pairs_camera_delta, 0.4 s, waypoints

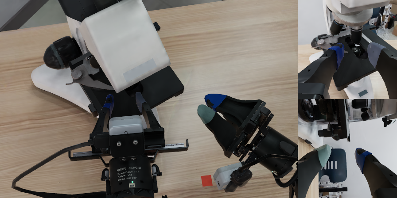R 92 10 702, -80 -55 24, 6 -47 -88, 39. L -36 -2 649, -9 -88 46, 100 -8 5, 34. Camera 824, 0 -39 -92

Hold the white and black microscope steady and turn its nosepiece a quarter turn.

R: position x=-9 y=-8 z=+4 rotation rx=+4.6 ry=+2.1 rz=-3.5 grip=-1 | L: position x=+8 y=-8 z=+6 rotation rx=+0.7 ry=+0.2 rz=-1.1 grip=-1
